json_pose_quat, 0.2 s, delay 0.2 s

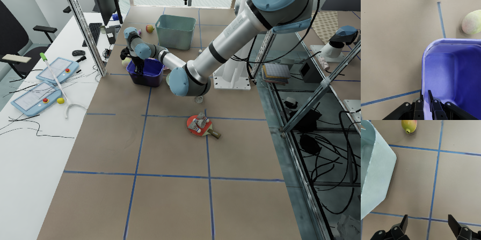R 361 -748 228, -4 0 -100, 11 -99 -1, 88. L 653 129 128, -2 -7 -100, -22 -97 7, 15. Camera 369 1119 988, 0 -58 -82, -100 -2 1
{"right": {"position": [0.361, -0.748, 0.228], "rotation": [0.001, -0.998, -0.057, 0.018], "gripper": 0.088}, "left": {"position": [0.653, 0.129, 0.128], "rotation": [0.036, 0.993, -0.108, -0.004], "gripper": 0.015}}

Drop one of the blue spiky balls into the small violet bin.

{"left": {"position": [0.652, 0.132, 0.160], "gripper": 0.070}}
